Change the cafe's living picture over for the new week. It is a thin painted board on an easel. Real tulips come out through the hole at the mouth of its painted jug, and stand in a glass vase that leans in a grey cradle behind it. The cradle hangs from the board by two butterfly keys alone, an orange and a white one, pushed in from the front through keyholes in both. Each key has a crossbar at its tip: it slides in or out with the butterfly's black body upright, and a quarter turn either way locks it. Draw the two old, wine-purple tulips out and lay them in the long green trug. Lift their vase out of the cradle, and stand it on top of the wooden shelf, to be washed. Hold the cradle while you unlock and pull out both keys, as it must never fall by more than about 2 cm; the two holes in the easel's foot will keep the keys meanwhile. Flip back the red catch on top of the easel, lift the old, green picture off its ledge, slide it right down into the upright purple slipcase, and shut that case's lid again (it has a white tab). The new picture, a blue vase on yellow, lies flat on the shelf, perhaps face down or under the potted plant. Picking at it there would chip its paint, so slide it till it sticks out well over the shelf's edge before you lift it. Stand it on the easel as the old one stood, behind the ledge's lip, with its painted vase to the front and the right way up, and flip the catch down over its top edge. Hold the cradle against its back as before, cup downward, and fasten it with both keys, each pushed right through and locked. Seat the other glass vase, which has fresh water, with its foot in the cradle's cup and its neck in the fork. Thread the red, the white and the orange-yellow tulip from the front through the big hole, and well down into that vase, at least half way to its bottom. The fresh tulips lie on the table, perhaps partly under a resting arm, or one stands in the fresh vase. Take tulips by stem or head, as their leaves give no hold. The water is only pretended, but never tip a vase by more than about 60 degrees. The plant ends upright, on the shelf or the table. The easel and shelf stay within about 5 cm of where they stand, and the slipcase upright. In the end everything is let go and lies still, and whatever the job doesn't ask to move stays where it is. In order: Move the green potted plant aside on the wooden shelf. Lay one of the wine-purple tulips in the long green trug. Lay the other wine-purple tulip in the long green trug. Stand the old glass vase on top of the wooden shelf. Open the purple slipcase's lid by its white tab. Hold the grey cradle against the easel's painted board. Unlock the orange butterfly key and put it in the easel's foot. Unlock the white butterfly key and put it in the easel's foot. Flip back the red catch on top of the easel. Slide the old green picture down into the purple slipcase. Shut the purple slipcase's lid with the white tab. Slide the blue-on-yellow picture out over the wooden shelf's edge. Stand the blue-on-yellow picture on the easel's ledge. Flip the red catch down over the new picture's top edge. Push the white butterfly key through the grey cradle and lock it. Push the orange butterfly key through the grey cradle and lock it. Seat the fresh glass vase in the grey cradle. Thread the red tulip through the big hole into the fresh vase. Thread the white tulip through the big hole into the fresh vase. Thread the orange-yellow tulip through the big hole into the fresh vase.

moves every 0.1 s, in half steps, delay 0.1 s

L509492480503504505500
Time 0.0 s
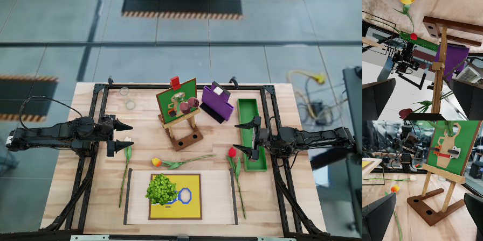C565 R557713331402504519519491598080 L450715333595530507482534592080

L521484458506508508500
L527474428510514509500
L529472411512520509500
L524472391515522506500
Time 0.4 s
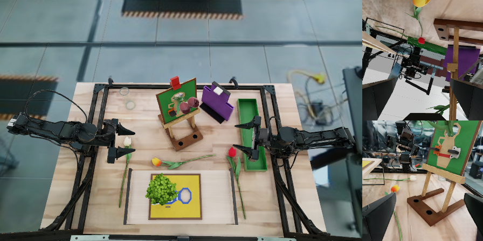C565 R557713331402504519519491598080 L454711322594535501488528595080

L520476383515522504500
L511478377516518500500
L509480378517512498500
L511484377516502494500
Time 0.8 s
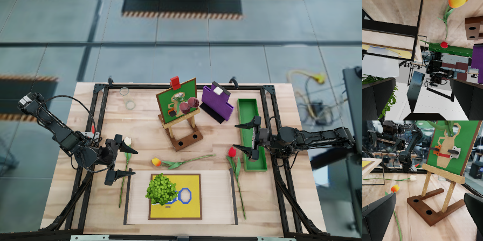C565 R557713331402504519519491598080 L458708298591540492502516599080

L514490382517494490500
L527502402514482487500
L540512426510472484500
L542516457506470485500
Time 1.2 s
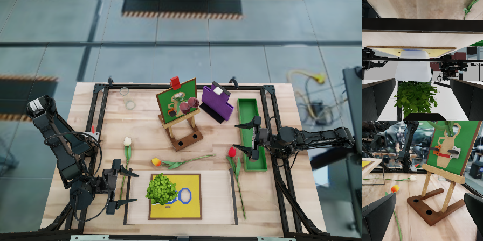C565 R557713331402504519519491598080 L463707277594533502497503600080

L535516478505476489500
L518510492502486494500
L507502498
hold
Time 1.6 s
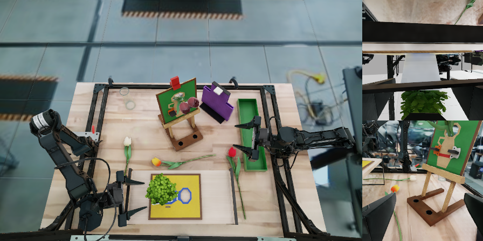C565 R557713331402504519519491598080 L468710272595526515484501599080

hold
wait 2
L515498500501502498500
L532494502
L538490504499502496500
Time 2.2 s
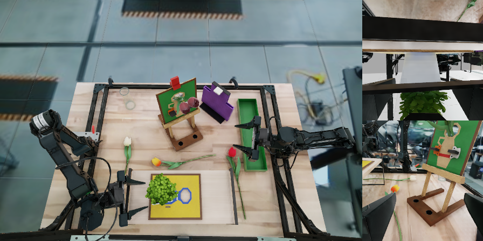C565 R557713331402504519519491598080 L470709272595526515484502599080

L538492506500500494500
L536490505502500494500
L533490507502500492500
L530490504502500492500
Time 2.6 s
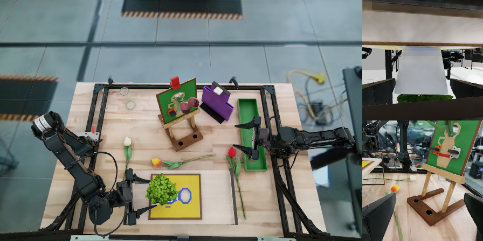C565 R557713331402504519519491598080 L478708273596522515484503599080

L530490506502500492500
L527490507502500492500
L526488505502500492500
L516494502
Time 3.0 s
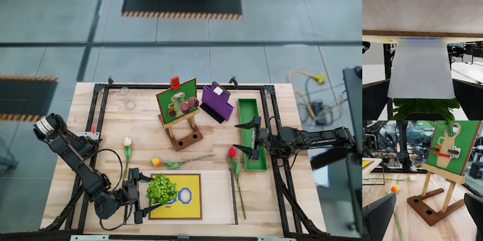C565 R557713331402504519519491598080 L483705274598516515485503599080

L504498499
L500500500500500500480
L500500500498500499480
L500500500498500499486
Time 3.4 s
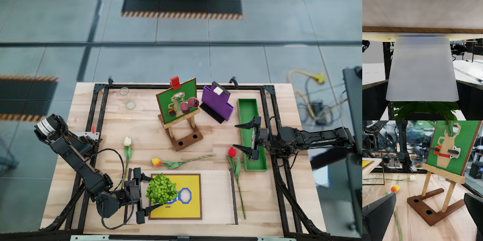C565 R557713331402504519519491598080 L485705274598515515485502599075

L500500500500500500486
L499500502500500500486
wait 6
R487476511510498494460 L498486499
R472454520519496489460 L498474499
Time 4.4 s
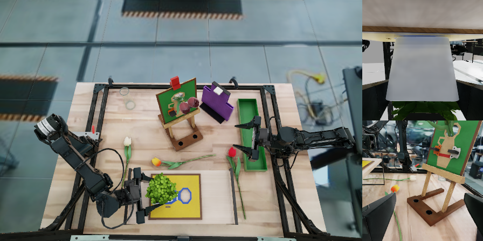C565 R556713332402505519519490598073 L485705274598515515485502599075

R454428527526488488460 L493472494501502498490
R440426532528482487480 L488478489501504498490
R425420541530474489492 L477488477500508500490
R419420543531466492500 L468494471500510500490
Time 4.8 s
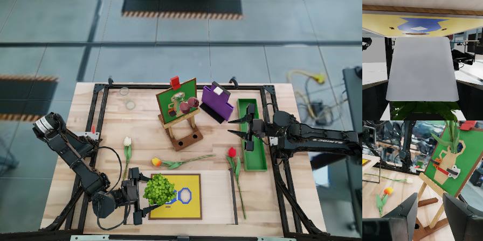C565 R547699337401511512508472596028 L483701273598515513487502599075

R415412550535456501500 L453498457498514499490
R414408552538450506500 L441502448498516499490
R422410552540448514500 L436500444498518499490
R428416547540446521500 L438502445499518502490
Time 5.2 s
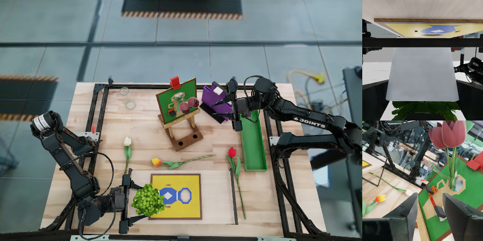C565 R529683348402512485481450585028 L473701263599515502497502600075

R447442536530458518500 L453502457500514500490
R462458525523468516500 L465502468500510500490
R482484514511484507500 L482510483
R495496505503494503500 L488520489
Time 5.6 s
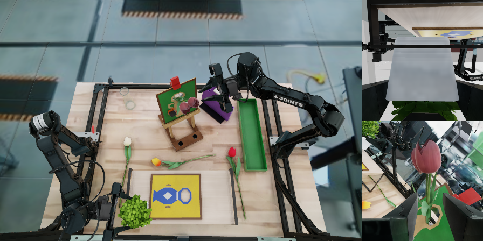C565 R519673355408505460467433567028 L464702255599515493507502600075

L497524497
L501524498
L502514499
hold
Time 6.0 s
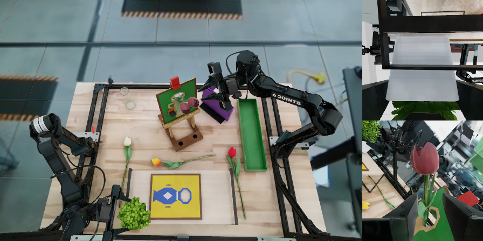C565 R519672355409505459467432566028 L463706255599515493507502600075

hold
hold
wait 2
R481504493 L500500500500502500514
R462502486496500499500 L500500500500502500506
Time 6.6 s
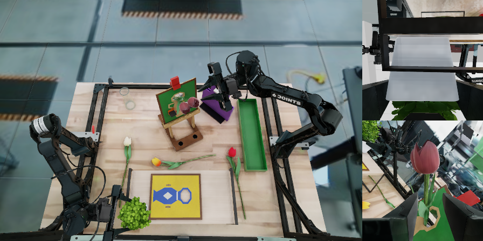C565 R518673355409505459467432566028 L463706255599515493507503600075

R451502481 L485502502
R449502481 L468502502
R457500483 L452498502
R465498485 L447496505
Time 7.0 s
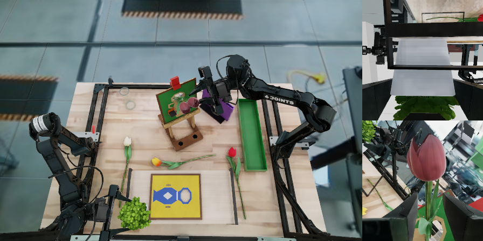C565 R509674351409505459466434567028 L459706255599515492508502600079

R481498495 L447492505
R493498496 L451490504
R500500500500500500471 L464480503
R499498502500500500471 L474472504499500502500
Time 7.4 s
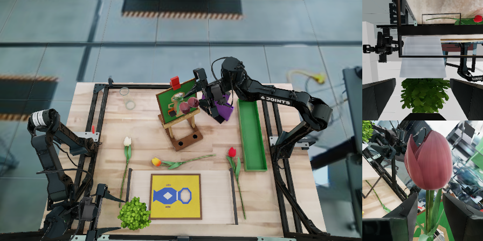C565 R505674349409505459466434567022 L449704255599515492508502600079

R501500498500500500484 L483466502
L485464500
L490476497
L493488496
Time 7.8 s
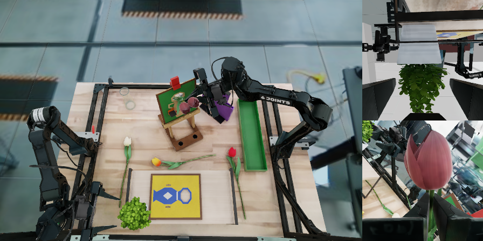C565 R505674349409505459466434567003 L448700257599516495505500600079

L500500500500500500500
L500500500
L498506499
hold
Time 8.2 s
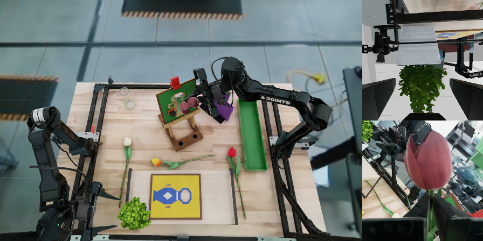C565 R505674349409505459466434567003 L448700257598517495505499600079

hold
hold
R508480486 L494492521
R516458469 L488484545
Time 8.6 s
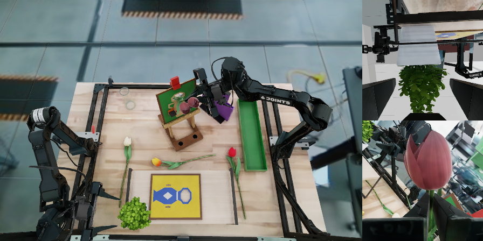C565 R506674349409505459466434567003 L447700258598517495505499600079

R525430453 L486482548502502501500
R529416443 L488484540504502501500
R530412440 L492490529514504502493
R532410440 L498494524522506502493
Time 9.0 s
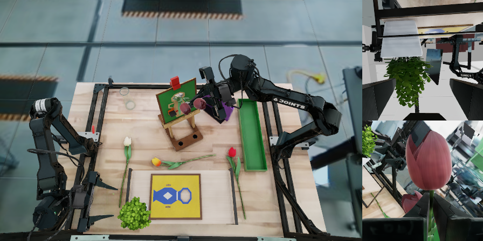C565 R510660340409505459466434567003 L445697266598517494507497600078

R532412442 L499498529542512505495
R532412442 L501498537560518509500
R528426449 L507496553575522513500
R523434458 L514498566580522517500
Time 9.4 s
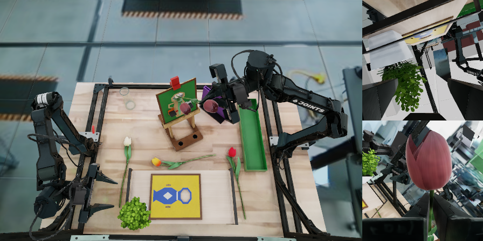C565 R516642328409506459466433566003 L445696272597525491517466592073

R523468477494502492497 L524500591581518523500
R525492492491506485497 L532500607577516530500
R528526511486508476497 L535498621561508536500
R532544521482510473497 L532496622544502538500
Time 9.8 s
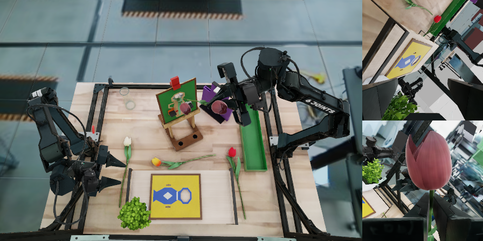C565 R521637324409510461463438570003 L450696291589546498538429560073

R543576540469520459497 L526492616523494537500
R557598552462528449497 L523490611509488535500
R565610560454536445497 L522488605500486533500
R565612558451540444497 L521488601490484530500
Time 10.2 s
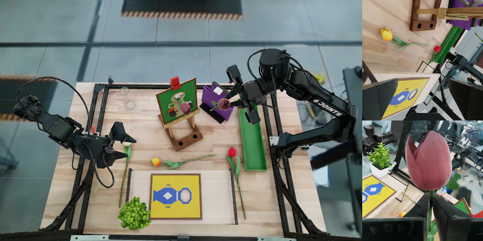C565 R531652333409530471461467586003 L456695314573568510554434553073

R565612558448546447497 L524486599483482525500
R566610556449550450497 L529484596478482521500
R566608556450554452497 L536486607471484517500
R566604556450554452497 L543490614467486514500
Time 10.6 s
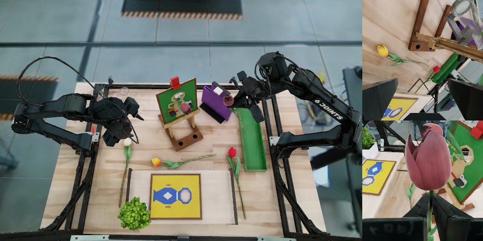C565 R544674345418555485489510599003 L461693335559581509556452568073

R566600556452558454497 L548498620467492508500
R565600554451560456497 L551504621468496504500
R566600554453562457497 L555522622471504499500
R568598555455564457497 L557532616474512495500
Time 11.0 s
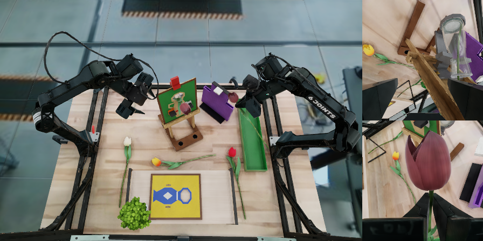C565 R558694356435576494536538585003 L471693359554584492553473580073

R570600555458564456497 L554546601479518493500
R570600555460564456497 L555552582482522489500
R574602558463566457497 L542544554488520491500
R574604558465564458497 L530532537491514494500
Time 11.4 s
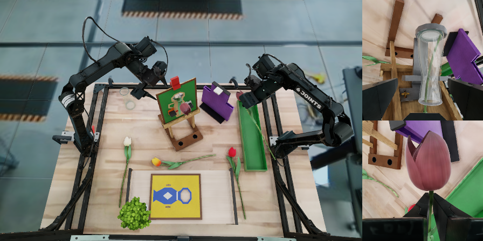C565 R572714367459591494579539548003 L482703378556578473561482577073

R566600554471556461497 L515512514497508495500
R560592549476546465497 L505502505
R535592534487530480497
R516594519494516492497
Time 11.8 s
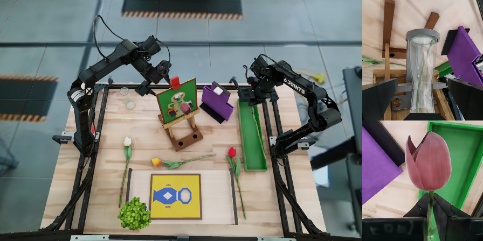C565 R585734377480597488597521509003 L484706381557576468565483574073

R500592506498506501497
R497586503
R494568500
R496554501
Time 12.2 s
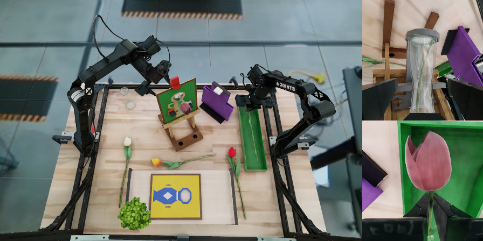C565 R586751379480597488598520504003 L484706381557576468564483574073

R498528501
R498510499
hold
hold
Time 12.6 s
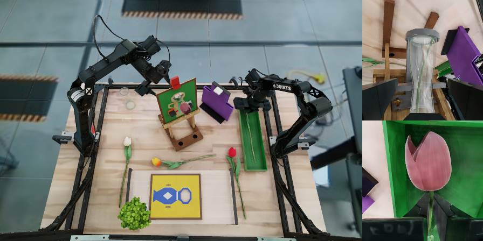C565 R586757378480597488598520504003 L484706381557576468564482574073

hold
hold
R500500500499500502517
R500500500499500502517
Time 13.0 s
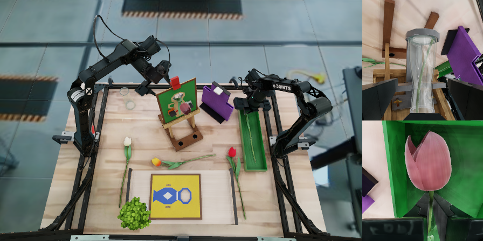C565 R586757378480597487598521504004 L484706381557576468564482574073

R500500500500498500513
hold
hold
hold
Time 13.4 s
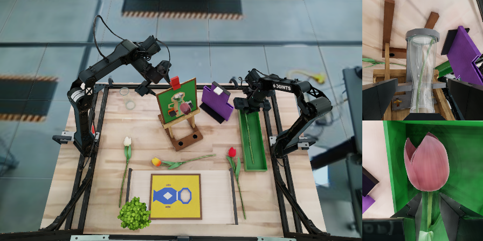C565 R586757378480597487598521504018 L484706381557576468564482574073

hold
R501472498
R499440502499502502500
R504406499501502498500
R511390499502502494500
R491392496516496508509
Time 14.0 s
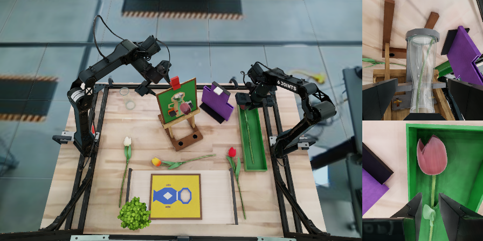C565 R586743379480597488598521504018 L484706381557576468564482574073

R476404488529490522509
R449404483549478542505
R436400475559470550500
R426408468563460551500
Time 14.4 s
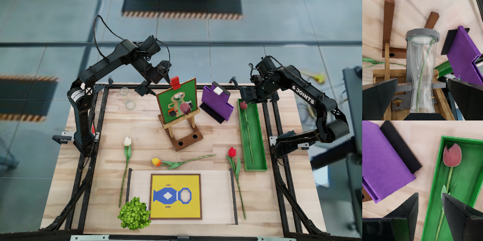C565 R579723376462592508591536520027 L484706381557576468564482574073

R426418466565456546500
R426428466564452541500
R426432466565452537500
R422438465568450534500
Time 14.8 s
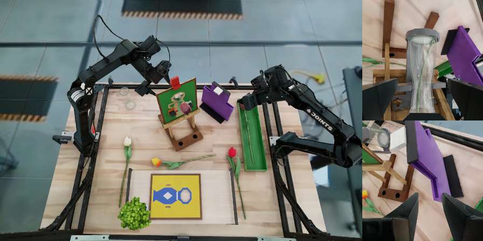C565 R564707370430566526565543563027 L484706381557576468564482574073

R418442466570452533500
R414446465573456531500
R413444463574458532500
R411446462574466534500
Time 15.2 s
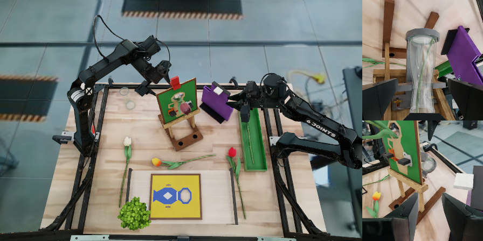C565 R547695363409534524530515594027 L484706381557576468564482574073

R410448464573474536500
R413452463570484535500
R418456466565492535500
R422466465557500535500
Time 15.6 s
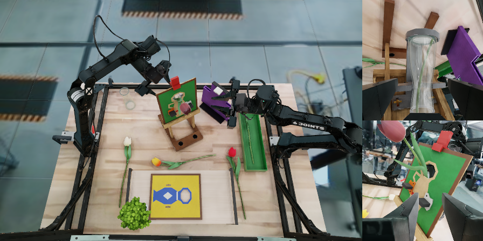C565 R529685355401500516515471595027 L484706381557576469564482574073

R427472469550506538500
R443482473539510533500
R457490481530512528500
R478496490515508514500
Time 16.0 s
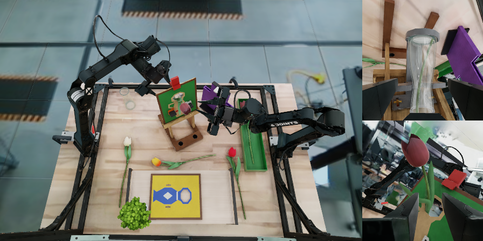C565 R516681349405472514528447580027 L484706381557576468564482574073

R492498498505502505500
hold
hold
hold
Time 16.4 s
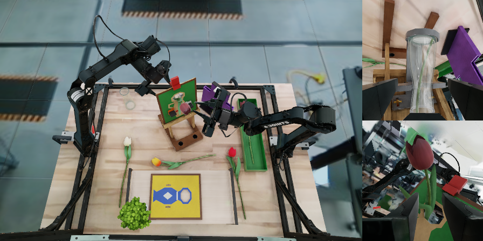C565 R514681348407467515532445577027 L484706381557576469564482574073

hold
R483492504
R466486506
R455482507
R453482506
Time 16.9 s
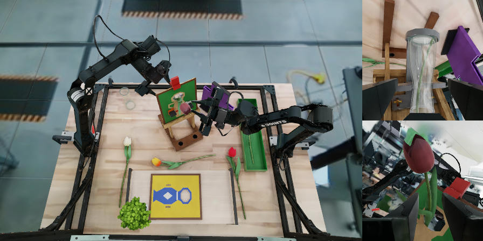C565 R509679349407467515532445577027 L484706381557576469564482574073

R457484505
R464484505
R481490503
R496496501
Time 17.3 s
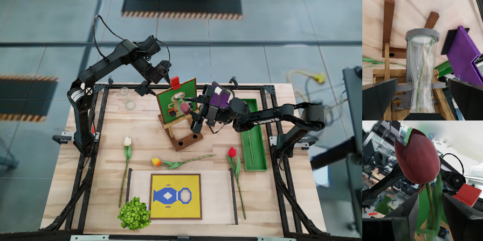C565 R501676350407468515531445577027 L484706381557576468564482574073

R500502500500502500472
R500502500500502500472
R500502500500500500485
R500502500498500499495
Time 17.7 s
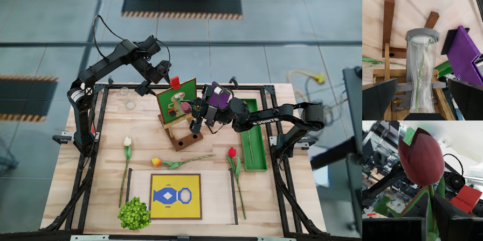C565 R501676350407467516532445577005 L484706381557576468564482574073

R500502500498500499496
hold
hold
hold
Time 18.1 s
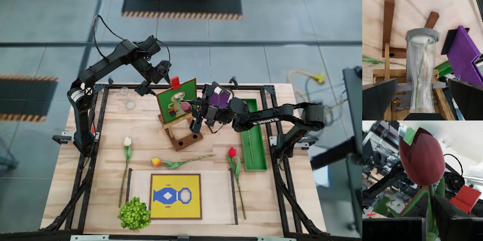C565 R501676350407467516533445577004 L484706381557576468564482574073

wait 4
R506476483
R513452466
R519426449
R526408439
R529400435
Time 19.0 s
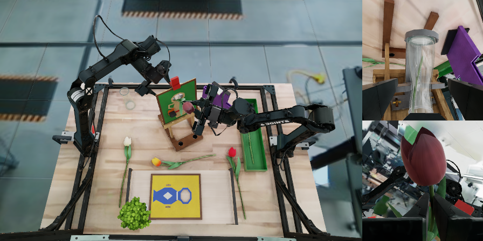C565 R504667344407468517533445577004 L484706381557576468564482574073

R527404435
R527404435
R529402435
R527410443
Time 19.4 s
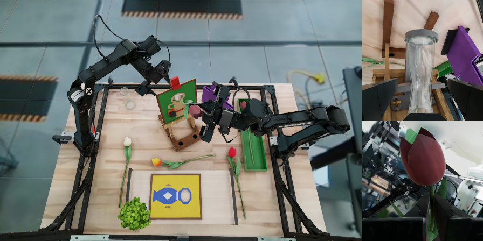C565 R508648331407468516532444576004 L484706381557576468564482574073

R524420448
R528446472497498495497
R530470487496498491497
R545504518494498482497
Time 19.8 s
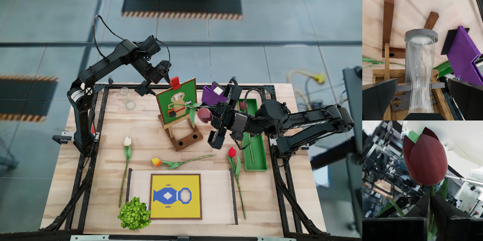C565 R513635322406471515529444577003 L484706381557576468564482574073

R556530531491496473497
R569564551479500462497
R576588557470504455497
R577604561460510455497
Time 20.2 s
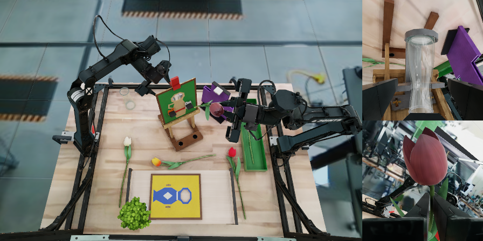C565 R525644329401494516517447583003 L484706381557576468564482574073

R575606561456516455497
R573608560453522459497
R574610558450528460497
R576608557445536463497
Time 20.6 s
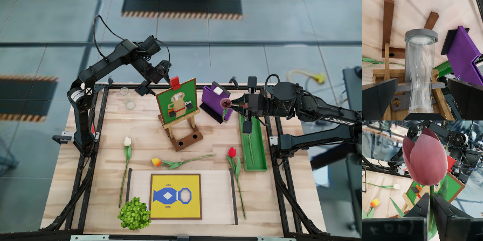C565 R540666342408531525516471594003 L484706381557576468564482574073

R577610553444542463497
R580608552443550465497
R582606550445554465497
R583602548445560465497
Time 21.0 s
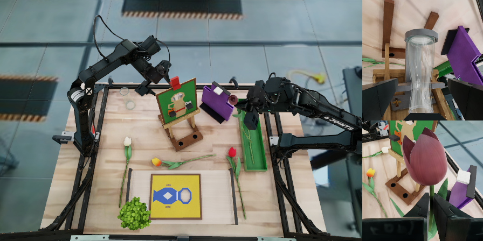C565 R556688353431564532543501590003 L484706381557576468564482574073

R581598546447562466497
R580592541451564467497
R583590540453568467497
R583588538455568466497
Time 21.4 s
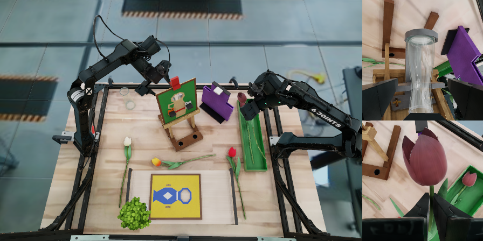C565 R573708362464589527579514559003 L484706381557576468564482574073

R585588539456568464497
R582586536460562465497
R578582533463556466497
R554584524477538476497
